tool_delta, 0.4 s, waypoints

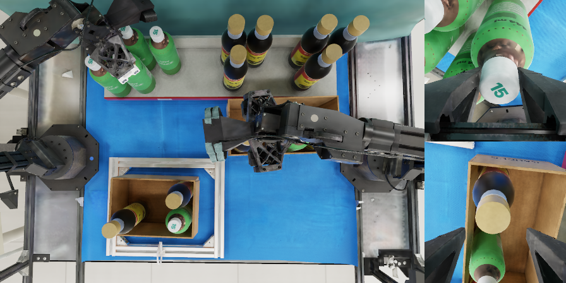R 71 591 48, -18 98 -2, -13 0 99, 54. L -222 605 222, 2 100 2, 61 1 -79, 28. Camera 870, -2 100 6, 100 2 0

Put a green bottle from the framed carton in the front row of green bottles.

R497498508500499501501 L498495512500497496472
